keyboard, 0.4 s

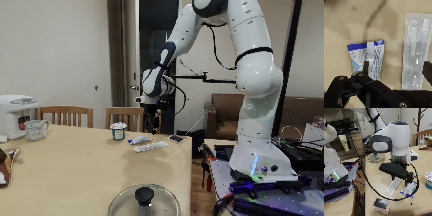R -60 349 893, 0 100 0, 53 0 -85, 82. Camera 420, 0 23 97, 100 -2 0

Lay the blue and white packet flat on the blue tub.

> a23 f2 w8 z6
